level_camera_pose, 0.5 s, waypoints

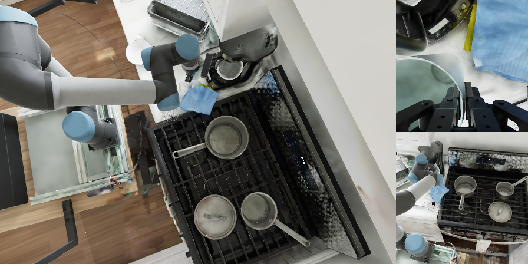R -26 941 412, 2 99 11, -27 12 -96, 4. Camera 1092, 0 99 15, 100 0 0
R494735353502599511473512404004

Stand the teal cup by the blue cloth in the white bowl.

R462730374503599512473512404000
